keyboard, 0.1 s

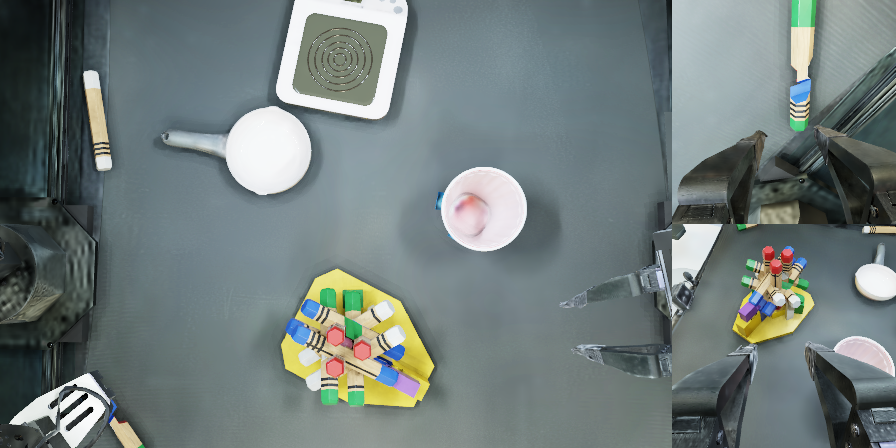R 192 604 -54, -83 53 -15, -18 0 98, 35. L -351 777 -171, 4 100 -4, -78 0 -62, 37. Camera 863, -5 100 7, 100 6 0

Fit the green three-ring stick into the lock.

L> a2 f4 s1
